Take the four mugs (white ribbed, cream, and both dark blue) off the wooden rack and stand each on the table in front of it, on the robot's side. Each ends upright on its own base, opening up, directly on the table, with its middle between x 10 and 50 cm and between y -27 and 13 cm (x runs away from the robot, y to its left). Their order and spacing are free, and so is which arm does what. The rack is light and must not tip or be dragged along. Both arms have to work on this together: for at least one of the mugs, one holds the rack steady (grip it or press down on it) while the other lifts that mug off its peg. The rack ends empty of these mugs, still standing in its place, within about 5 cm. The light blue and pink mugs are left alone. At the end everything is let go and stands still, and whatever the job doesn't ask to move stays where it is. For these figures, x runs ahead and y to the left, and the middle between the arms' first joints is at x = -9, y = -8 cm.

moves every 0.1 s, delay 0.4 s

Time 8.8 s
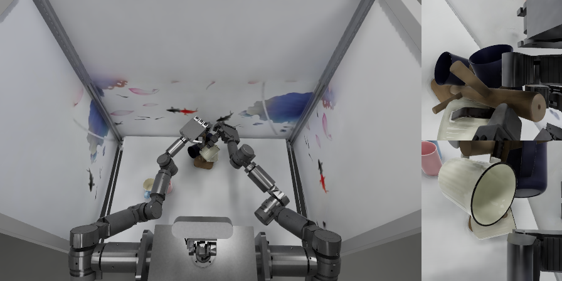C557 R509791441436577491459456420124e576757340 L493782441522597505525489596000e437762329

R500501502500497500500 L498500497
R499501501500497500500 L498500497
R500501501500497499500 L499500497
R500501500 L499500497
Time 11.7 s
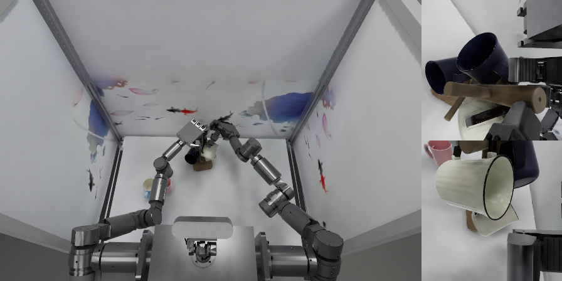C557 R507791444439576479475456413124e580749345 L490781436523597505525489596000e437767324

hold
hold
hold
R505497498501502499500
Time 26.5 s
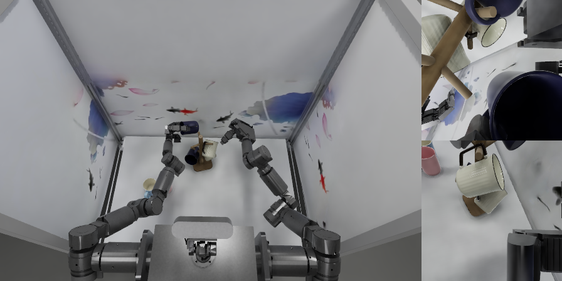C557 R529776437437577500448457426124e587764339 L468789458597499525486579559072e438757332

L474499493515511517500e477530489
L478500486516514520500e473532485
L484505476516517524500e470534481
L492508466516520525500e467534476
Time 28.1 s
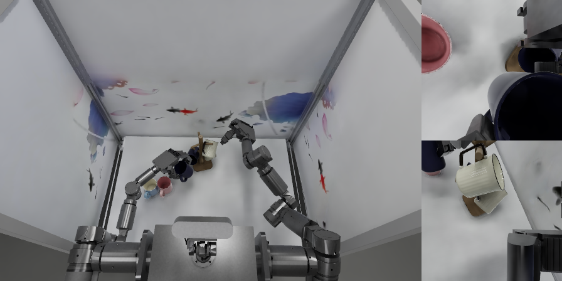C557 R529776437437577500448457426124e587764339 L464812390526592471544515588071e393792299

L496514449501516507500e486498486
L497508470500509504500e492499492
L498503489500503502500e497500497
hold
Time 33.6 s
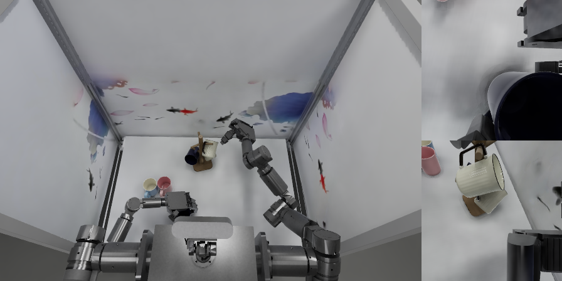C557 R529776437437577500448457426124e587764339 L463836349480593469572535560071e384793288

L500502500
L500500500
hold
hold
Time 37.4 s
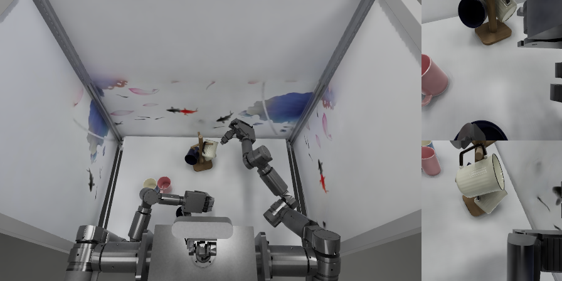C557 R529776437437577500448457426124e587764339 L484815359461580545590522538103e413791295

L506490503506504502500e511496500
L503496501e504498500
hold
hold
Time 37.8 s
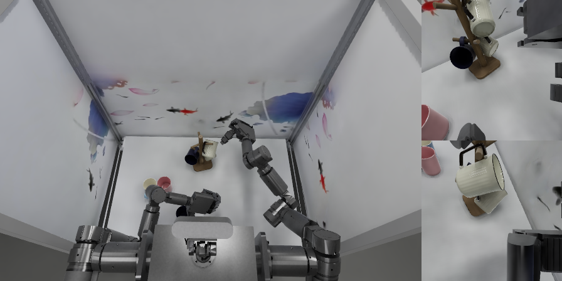C557 R529776437437577500448457426124e587764339 L491807363465565567594522527103e424788296

hold
hold
L500501501e500500501
L499502505502502501500e499500503
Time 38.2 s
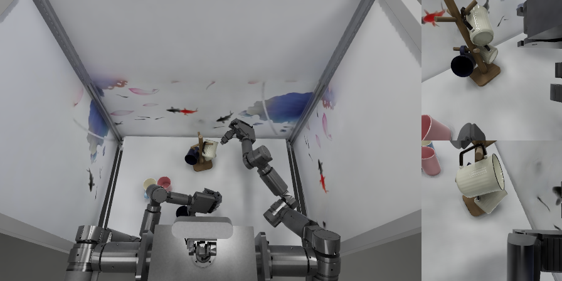C557 R529776437437577500448457426124e587764339 L491806364465564569594522527103e426787296

L498503510504503502500e499499505
L498505516506503503500e498499507
L497507520508505504500e497499509
L496508524509506505500e497498510
L495509528510507505500e497498512
L494509531512508506500e496498513
L493510532512508507500e495497514
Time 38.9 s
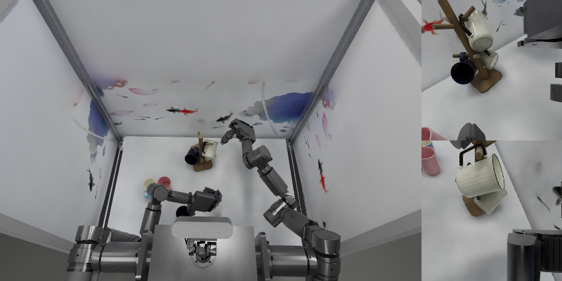C557 R529776437437577500448457426124e587764339 L491808369468555577595523523103e425787298

L493510533513509507500e494497515
L492509534514511508500e494496516
L491510534514511508500e494495517
L491509534513512508500e494494517
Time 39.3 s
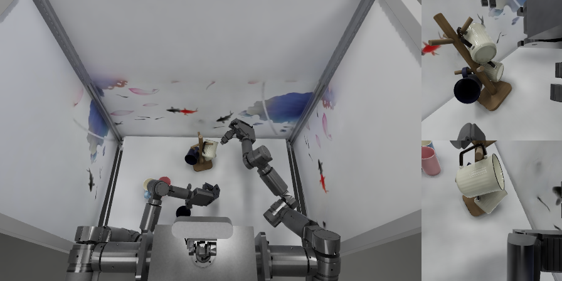C557 R529776437437577500448457426124e587764339 L489811380473541587595527517103e424786303

L491509532513512509500e494493518
L491508531513513509500e494493517
L490507529513513508500e494493517
L490506527512513508500e493493516
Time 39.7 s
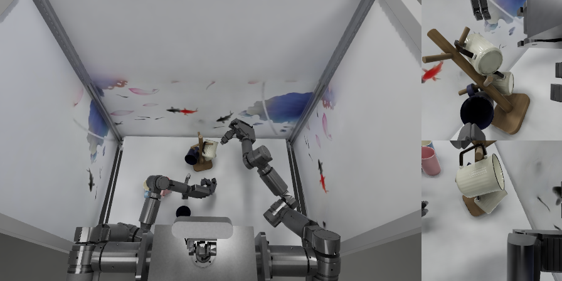C557 R529776437437577500448457426124e587764339 L487815394485519597593535507103e421784309

L490507524512513508500e494492516
L491506522511513508500e494492515
L491506519509512507500e494492515
L491505517509512506500e495492514
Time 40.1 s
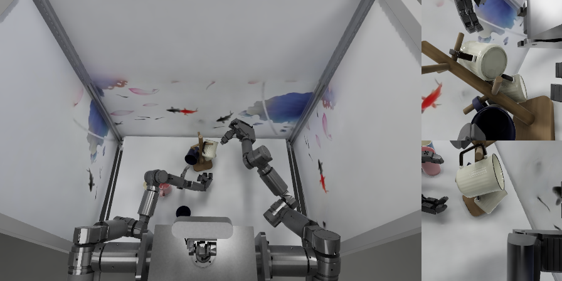C557 R529776437437577500448457426124e587764339 L483818407505498600589546497103e419782316

L492505514508511506500e495493512
L493504511507510506500e495493511
L493503509506509505500e496494509
L494503508505508504500e497494508
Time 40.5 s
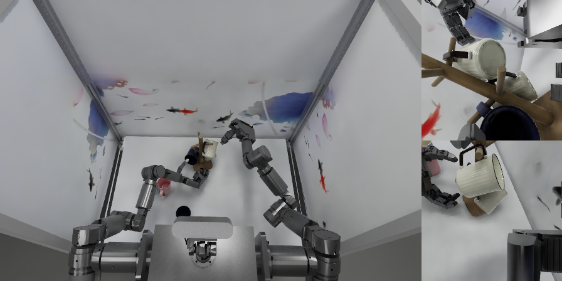C557 R529776437437577500448457426124e587764339 L480821416528482594581558487103e416778323

L495502506504506503500e497495506
L497502504503504502500e498497504
L498501502e499498502
Le499499501
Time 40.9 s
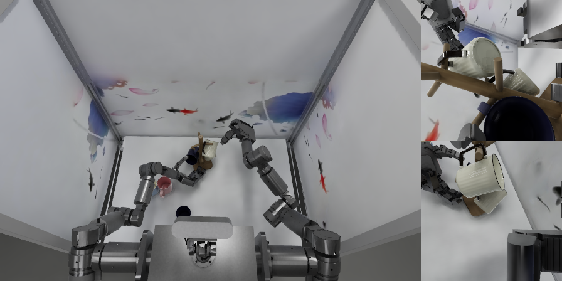C557 R529776437437577500448457426124e587764339 L477823420543476587574565482103e415775327

hold
hold
hold
hold
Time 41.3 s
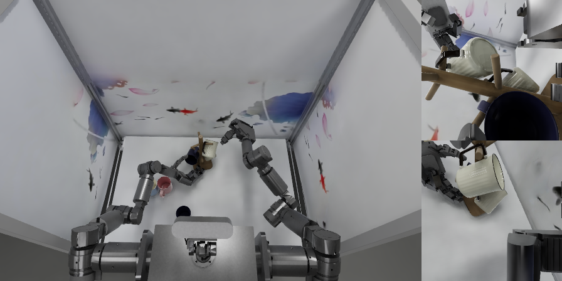C557 R529776437437577500448457426124e587764339 L476823421546474585572567481103e414774329

L500502504
L500503508500500501500
L500502509
L500501509500499501500
L500501508
L501500506
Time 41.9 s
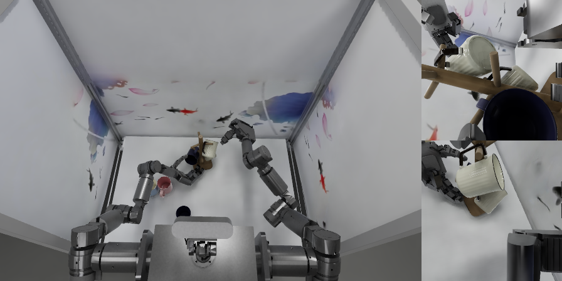C557 R529776437437577500448457426124e587764339 L476824423546475585572567481103e414773330

L501500506
L500501506
L500501505
L500500504
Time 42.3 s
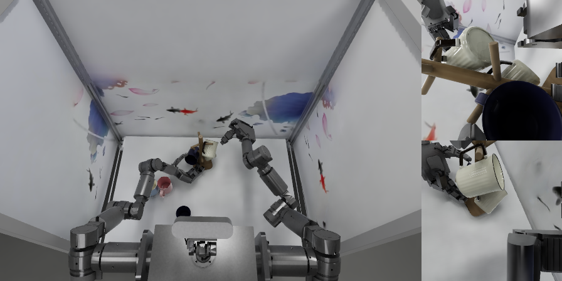C557 R529776437437577500448457426124e587764339 L476825425546475585571568482104e415770333

L500500504
L500500504
L500500504
L500500503
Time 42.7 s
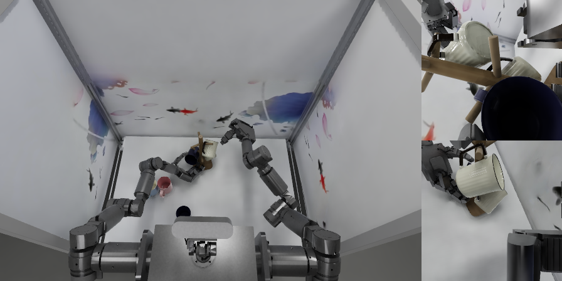C557 R529776437437577500448457426124e587764339 L476825427546475585571568482104e416767335

L500500503
L501500503
L500500503
L500500502
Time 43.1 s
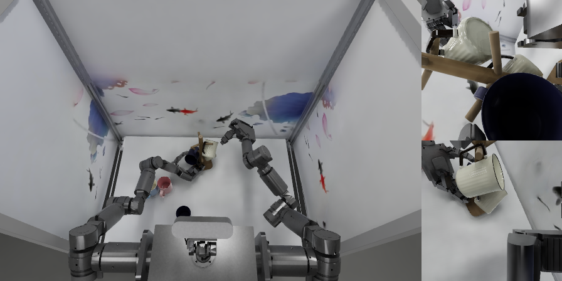C557 R529776437437577500448457426124e587764339 L476826429546475586571568482104e416765337

L500501502
L500501503
L500500503
L500499503
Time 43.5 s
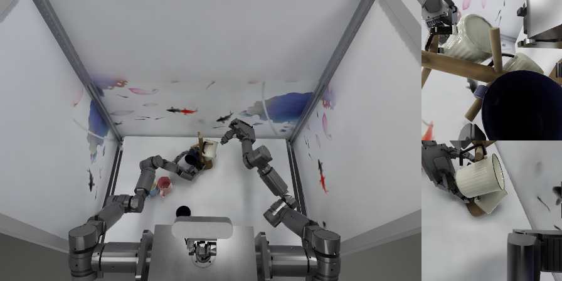C557 R529776437437577500448457426124e587764339 L476826430545475586571568482104e417763338

L500500502
L500500503
L500500502
L500499501500500501460
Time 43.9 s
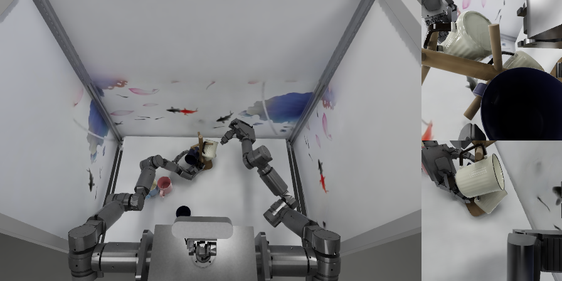C557 R529776437437577500448457426124e587764339 L476826431545475586571568482104e417761340

L500500500500500501460
L500500501500500500491
hold
hold
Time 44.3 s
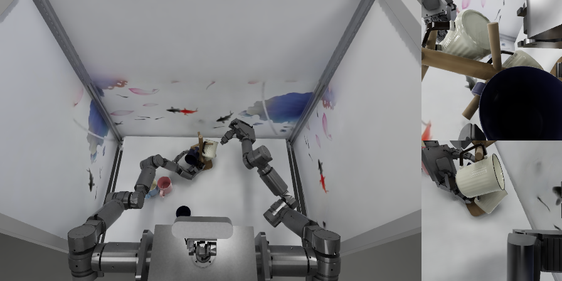C557 R529776437437577500448457426124e587764339 L476827431546476585571568481089e417759341

hold
hold
hold
hold
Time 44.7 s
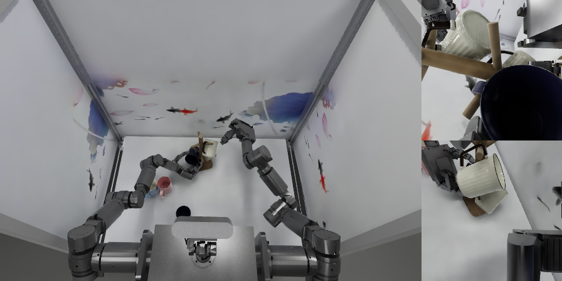C557 R529776437437577500448457426124e587764339 L476826432546476585571568481070e417759341

hold
L499495500
L499490500
L494491502
L490494504
L487495504
L491496503
L491496504
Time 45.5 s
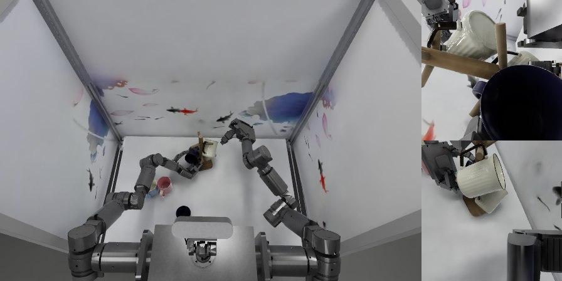C557 R529776437437577500448457426124e587764339 L476824432546476585570568481070e416760340

L489495505
L487494505
L487494505
L493497503
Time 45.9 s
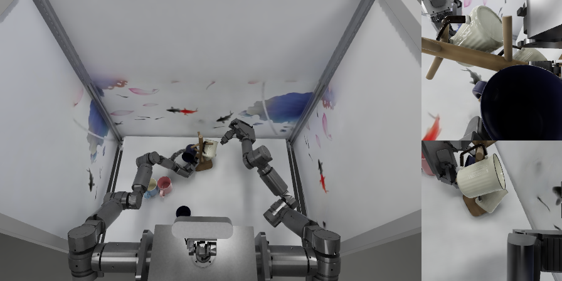C557 R529776437437577500448457426124e587764339 L471822433546476585570568481070e414760341

L493495503
L490491504
L490492501
L493495496
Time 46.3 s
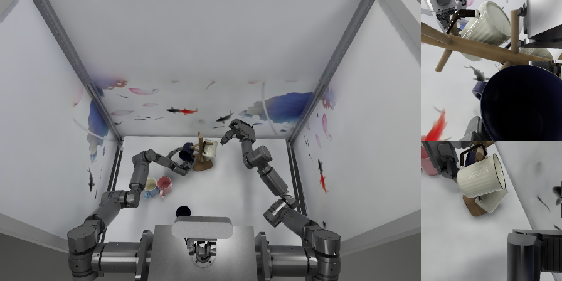C557 R529776437437577500448457426124e587764339 L466820435546476586570569481070e412759342

L494496492
L493495490
L492492487
L491490485
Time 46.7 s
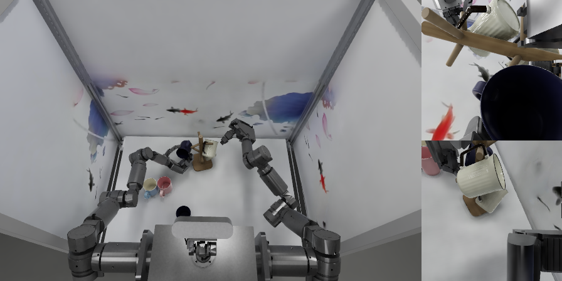C557 R529776437437577500448457426124e587764339 L463816436545475586571568482070e410761341

L490487482
L490486479
L489484477
L488482475
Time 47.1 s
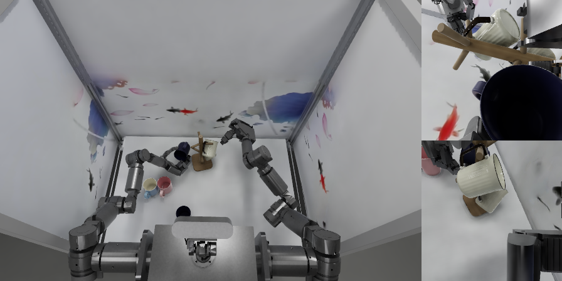C557 R529776437437577500448457426124e587764339 L460813431546476586571568482070e406768336

L493490485
L499498496
L500500500
hold
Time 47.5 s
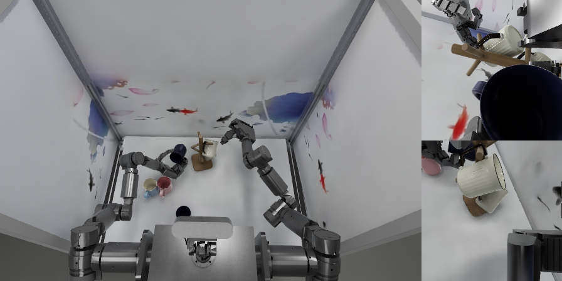C557 R529776437437577500448457426124e587764339 L455806422546476586571568482070e402774331

hold
L501501500499499499500e502501499
L504505499495495497500e508501499
L509511498489489493500e516501499
L515516495483485490500e524500498
L522521489478483489500e529498498
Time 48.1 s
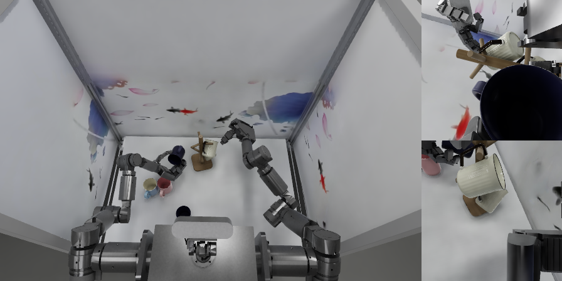C557 R529776437437577500448457426124e587764339 L454806421546476586571568481071e401776330

L528525482474481488500e533497497
L534527473471481487500e536496495
L541526464468482488500e538493494
L546524456466484489500e537490494
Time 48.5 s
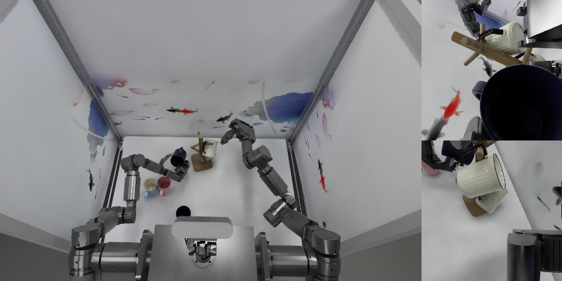C557 R529776437437577500448457426124e587764339 L460813418523494597582554483071e410775329

L549519451466487490500e535489494
L548512448468489491500e532489493
L545506448471492493500e528489492
L539502454475495495500e523490494
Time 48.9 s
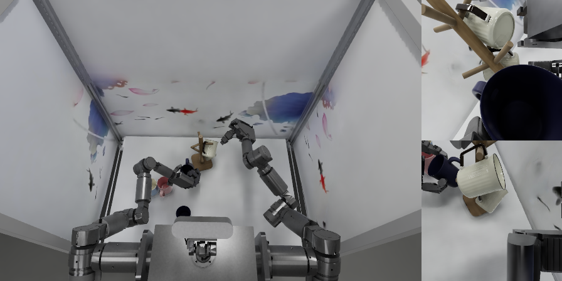C557 R529776437437577500448457426124e587764339 L473823406500533594593535487071e423773327

L530498464481497497500e516491496
L517498479489498498500e510495497
L507499492497500499500e504498498
L502500498
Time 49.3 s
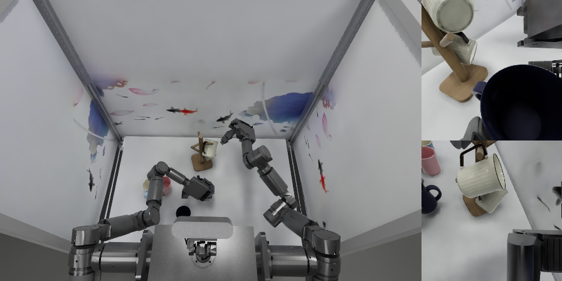C557 R529776437437577500448457426124e587764339 L491827385493572569598519489071e435769324

hold
hold
hold
L501501499
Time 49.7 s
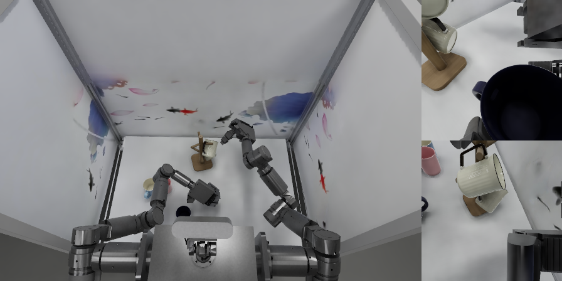C557 R529776437437577500448457426124e587764339 L497827377493580559598516489071e439767323

L501502499
L501502500500500501500
L501502500
L501502499500500501500
L501502499
L501502500500500501500
L501503500
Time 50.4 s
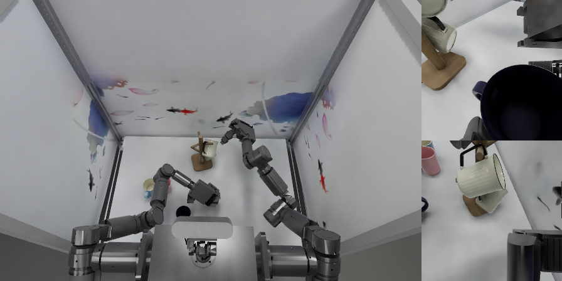C557 R529776437437577500448457426124e587764339 L497828377493580559598517489071e439767323

L501503499500500502500
L501502499
L501502500
L501502500501500501500
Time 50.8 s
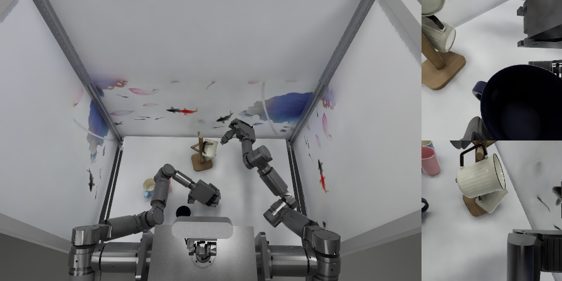C557 R529776437437577500448457426124e587764339 L498828377492580559598518489071e439767323

L500502500
L501502499
L501503499
L500503500
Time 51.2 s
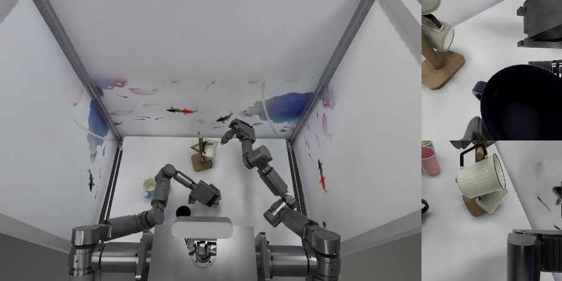C557 R529776437437577500448457426124e587764339 L498830377490580560597520489071e439766323

L500503500
L500502500
L500502500e494503501
L500503500e494503501
